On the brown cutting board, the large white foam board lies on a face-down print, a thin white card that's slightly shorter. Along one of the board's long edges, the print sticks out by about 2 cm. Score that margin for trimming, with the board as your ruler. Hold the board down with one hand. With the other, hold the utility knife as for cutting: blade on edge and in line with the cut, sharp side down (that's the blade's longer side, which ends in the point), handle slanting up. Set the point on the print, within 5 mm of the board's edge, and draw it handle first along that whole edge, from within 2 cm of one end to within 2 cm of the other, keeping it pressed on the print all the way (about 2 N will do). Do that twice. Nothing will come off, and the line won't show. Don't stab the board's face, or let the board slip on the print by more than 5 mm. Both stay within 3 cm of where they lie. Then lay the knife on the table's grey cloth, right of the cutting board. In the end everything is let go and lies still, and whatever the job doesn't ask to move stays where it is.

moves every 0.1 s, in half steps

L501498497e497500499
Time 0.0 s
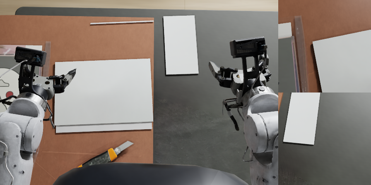C578 R555709318488556582599502513121e572701195 L436735321513557581599500484120e420696190

L501494493499498503500e488496495
L505488484501496506500e474492489
L511484474501494506500e463486482
L516482459499494507500e453482478
L525482445497494506500e446476477
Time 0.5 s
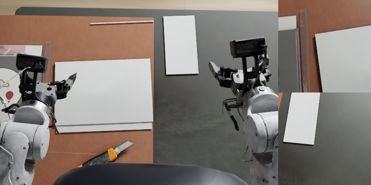C578 R555709318488556582599502513121e572701195 L437732314504558581600505491120e412693187

L530484431496494505500e441472475
L535488419495494503500e438466475
L536492407493492499500e439462476
L534496397489492497500e441460480
L530498392488494495500e444458481
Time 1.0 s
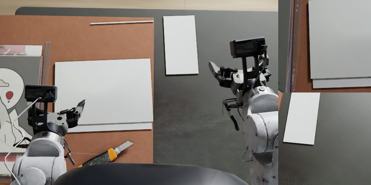C578 R555709318488556582599502513121e572701195 L443730292497563577600504501120e397684182

L525500392485494494500e448458485
L520500400484492493500e456462490
L515500414485494494500e465468494
L509500433488496495500e475474496
L505500459494498497500e485484497
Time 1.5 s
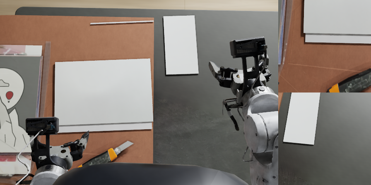C578 R555709318488556582599502513121e572701195 L446730271495572569600500507120e388676180

L504500482e493494499
L502500495
hold
hold
hold
R492506493499494498500 L511504499500508500484
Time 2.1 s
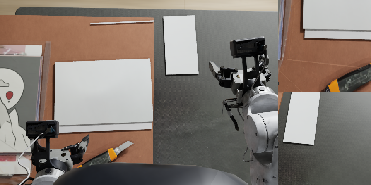C578 R555710318488556582599502513121e572701194 L447730270496572569600500506118e387675179

R483512486497490499500 L519510497502518499484
R475516480495486498500 L527518492504528498474e502484467
R471518477496484497500 L530526488503534501482e501482465
R470520475496482497500 L528530485502534499474
R471522472495482498500 L530528488502536499482
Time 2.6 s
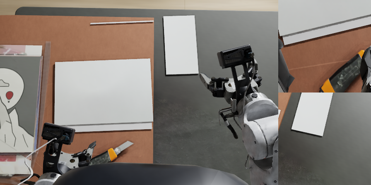C578 R548714313478559578596501527121e575700191 L456734268518570569597497477079e385671176

R472520474494482497500 L530528488503538501474
R470520475495482496500 L531526490504538500482
R469520473496482497500 L531526490504536500482
R469522473495482498500 L531526490504536500490
R472522474495482498500 L534526491504538500495
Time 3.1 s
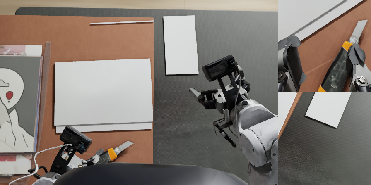C578 R540719306467562571591500542121e578699189 L466740265542567561584498445050e380669182

R472522474494482497500 L534528491503538501500
R472524474494484497500 L534528491504538500500
R469522473495482498500 L532526492504538500500
R471524472495482498500 L530528493504536500500
R475524475495484496500 L528526496504536500500
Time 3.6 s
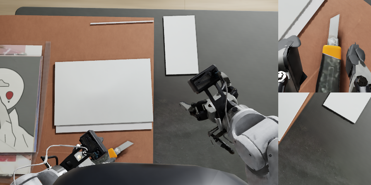C578 R533724300458566562583500555121e580698188 L476747262562564545560499420050e379671189

R482514485496490497500 L515518499502522499500
R488510491497494499500 L506518503502508499500
R491508491497494499500 L506524499500504500500
R491508491499494498500 L506526499500504500500
R493506492499494498500 L507520501502504499500
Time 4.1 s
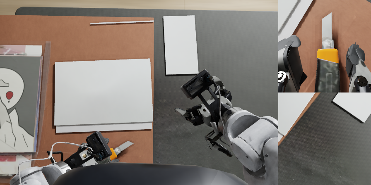C578 R530726297455568558580500560121e581698188 L478752262566563540553499415050e381673192

R494506494 L504516500500504500500
R495506496498496501500 L504516500500504500500
R494506494 L504516500
R495506496499496498500 L504516498500504500500
R495504496 L504512498
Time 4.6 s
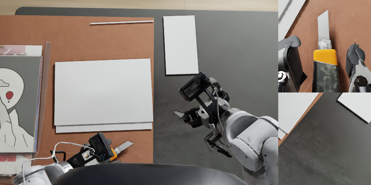C578 R529727296453568556578501563121e582697188 L479755261567563538550499413050e382675192

L502506504
hold
hold
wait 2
L500506500
L501512502501498502500
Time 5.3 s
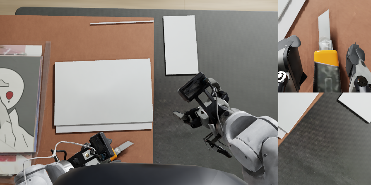C578 R529727295453568556577501563121e582697188 L479756262567563538550500413050e383676193

L502514504
L502514504500496500500
L499510503
L500510500
L500512500
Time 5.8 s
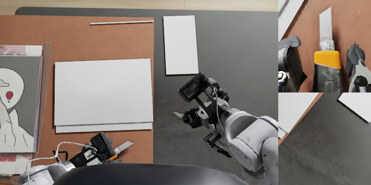C578 R529727295453568556577501563121e582697188 L479759262566564540551500414050e384677192

L500512500
L500510500
L500508500
L500504500
hold
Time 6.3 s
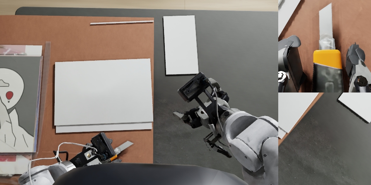C578 R529727295453568556577501563121e582697188 L479761262566564540552500414050e385678193

L501500502500500500460
L501500502500500500460
L500500500500500500464
L500500500500500500469
L500500500500500500469
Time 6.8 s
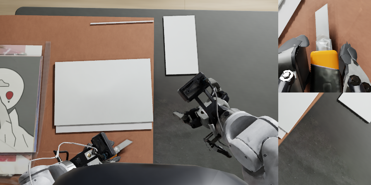C578 R529727295453568556577501563121e582697188 L479761262566564540551500414033e385678193

L500500500500500500469
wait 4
R485506501497496504477 L501480502
R470512503497490506477 L505458504503502501490
R451520506496484509463 L508458510514510508490
R439524509495482512475 L506470511522518515490
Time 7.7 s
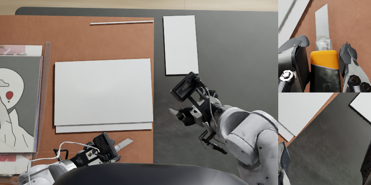C578 R522731295446568550571506570085e581698192 L480756263565564540547508412033e384677193

R432524510493480513463 L508476510524522519490
R432524510493480513475 L510478510524522519490
R432524510495480512464 L513478511523522517490
R432524510495480512475 L513480511523524517490
R432524510493480513464 L512480514526524518490
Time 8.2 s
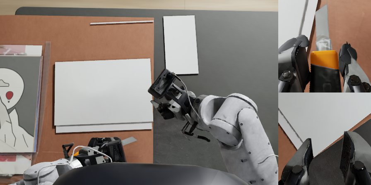C578 R505737296431564534556517581029e576700203 L482751266562567542524534409033e383676198

R432524510493480513475 L512482514526522518490
R431524511493480513477 L514484513523522517490
R431522511493480513489 L514484513523522517490
R436526512493480513500 L516486516525522516490
R441532514493480513500 L518488515523522517490
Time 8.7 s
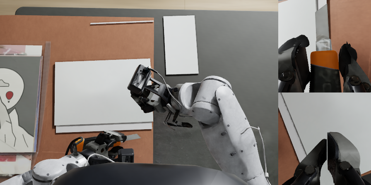C578 R489744298420557516537527589000e568700217 L485748270559568544499556417033e383677203

R451540515493480513500e490482574 L518490515523522517490
R458546519495480512500e492474582 L518490515526522518490
R477546517496484505500 L518494515524522519490
R485536515496490505500 L518496515523522517490
R490524508497496504500 L518496520523522517490
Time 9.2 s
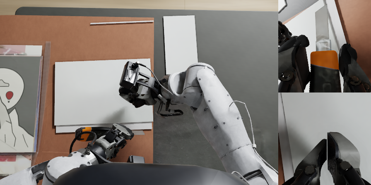C578 R481754300414551502522532592000e565696232 L489746274557567547472570434033e385679209

R499522503e514484526 L517498518523524517490
R501516497e526484522 L517498518524524519490
R512520493 L516500516524522519490
R511518494 L519498517523522517490
R510516492 L516500516523522517490
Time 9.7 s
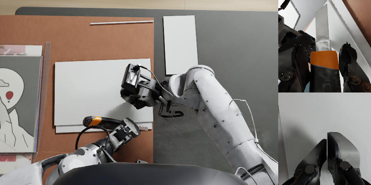C578 R482758300414551502521532592000e568694235 L493745279556566550448575459033e388680217

R511516491e519490510 L517502518526522518490
R512522489e523488513 L516504516524522519490
R515526490 L514506513520520516490
R517528489 L509506513519518514490
R517530489 L508506510516514512490
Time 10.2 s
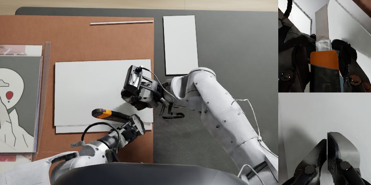C578 R482758299412548503520532592000e571692236 L497747282555564553432571484033e390680224

R518532488497500495500e514490508 L509506511513514511490
R519536485496500493500e517488511 L510506510514514513490
R523540483497498490500 L507506512516514512490e507486542
R523538483497498490500 L506504506510510506490e503484539
R521538484497500490500 L501500506504504503490
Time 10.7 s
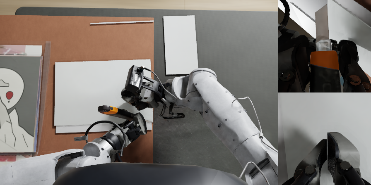C578 R482758299411546503520533592000e572691238 L499748284555563554425566499033e392678230

R521538484497500490500
R521538484497500490500
R521538484496500489500
R521538484496500489500
R521538484497500490500
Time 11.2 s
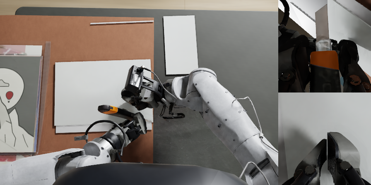C578 R482758299411546503520532593000e572691238 L499748284555563554425566499033e392678231

R521538484497500490500
R521538484497500490500
R521538484496500489500 L499504498
R521538484496500489500 L499510498
R521538484496500489500 L498516496
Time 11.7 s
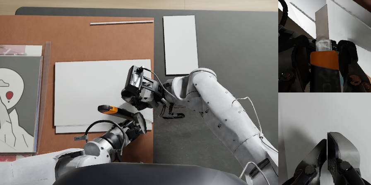C578 R482758299411546503520532593000e572691238 L498749284555563554425566499033e392678231

R521538484497500490500 L498512496
R521538484497500490500 L498510496e503492519
R521538484497500490500 L501512497e505492522
R521538484496500489500 L501508502
R521538484496500489500
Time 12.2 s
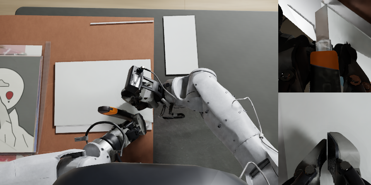C578 R482758299411546503520532593000e573691238 L498751284555563555425566499033e392677233

R521538484495500491500
R521538484495500491500
R521538484496500489500
R521538484496498489500
R521538484497498490500
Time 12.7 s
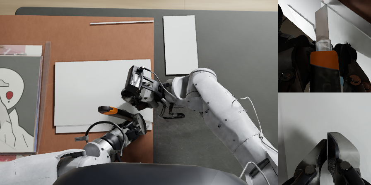C578 R482758299411546503520532593000e572691238 L498751284555563555425566499033e392677233

R521538484497500490500
R521538484496500489500
R521538484496500489500
R521538484496500489500 L496502500
R521538484496500489500 L493502499
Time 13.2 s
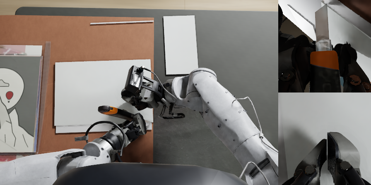C578 R482758299411546503520532593000e572691238 L498751284555563554425567499033e392677233

R521538484497500490500 L486502499
R521538484497500490500 L479502500
R521538484497500490500 L470502500
R521538484496500489500 L465502499e481478506
R521538484496500489500 L462502498e479474507
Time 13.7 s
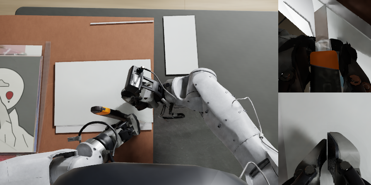C578 R482758299411546503520532593000e573691238 L493751284556563554426567499033e389674233

R521538484495500491500 L463500500
R521538484495500491500 L463500500
R521538484496500489500 L463500500
R521538484496500489500 L463500500
R521538484496500489500 L465500499
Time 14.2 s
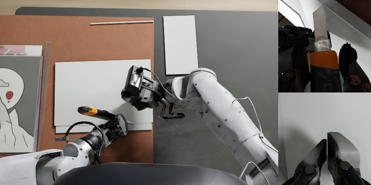C578 R482758299411546503520532593000e573691238 L485752284555563554425567499033e384669232

R521538484497500490500 L477498499
R521538484497500490500 L481498499
R521538484497500490500 L481498499
R521538484496500489500 L481498499e490484508
R521538484496500489500 L484498500e493484508
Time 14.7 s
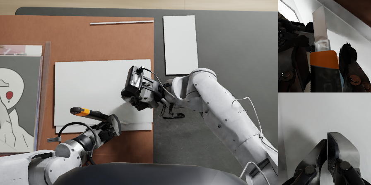C578 R482758299411546503520532593000e573691238 L480752283555563554425567498033e381666232

R521538484495500491500 L485498501
R521538484495500491500 L482498501
R521538484496500489500 L484498500
R521538484496498489500 L488498500
R521538484497498490500 L496498500
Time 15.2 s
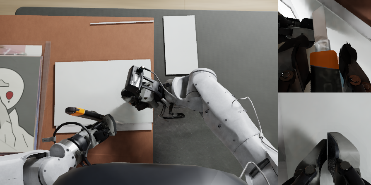C578 R482758299411546503520532593000e572691238 L477752283555563554425566498033e380664231

R521538484497500490500
R521538484496500489500
R521538484496500489500
R521538484496500489500
R521538484496500489500
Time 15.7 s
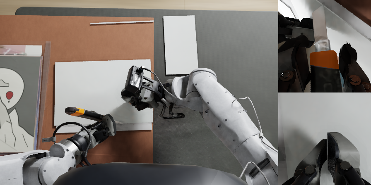C578 R482758299411546503520532593000e572691238 L477752283555563554425566498033e380664231

R521538484497500490500
R521538484497500490500
R521538484497500490500 L496500500
R521538484494500489500 L493502499
R521538484494500489500 L487502501
